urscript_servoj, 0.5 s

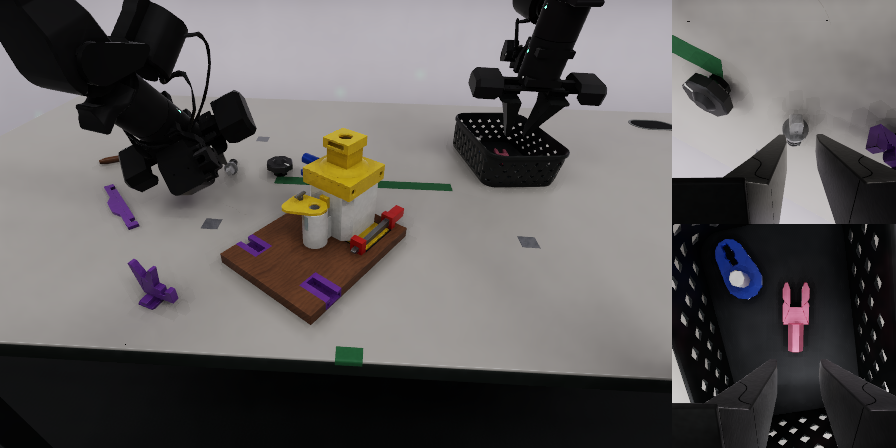R joints 3 137 107 -55 1 9, 480 -289 72, 13 0 -99, -8 -100 -1, 28. L joints -21 106 37 25 0 140, 382 195 45, 64 -22 -74, -19 88 -43, 21. Camera -110 -2 301, 80 2 -60, 4 -100 2
servoj([0.0563, 2.3889, 1.8734, -0.9563, 0.0174, 0.1600]) # right
rq_move(164) # right
servoj([-0.3589, 1.8455, 0.6483, 0.4372, 0.0017, 2.4438]) # left
rq_move(188) # left

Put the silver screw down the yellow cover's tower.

rq_move(167) # right
servoj([-0.3635, 1.9474, 0.7005, 0.4881, -0.0062, 2.4384]) # left
rq_move(192) # left
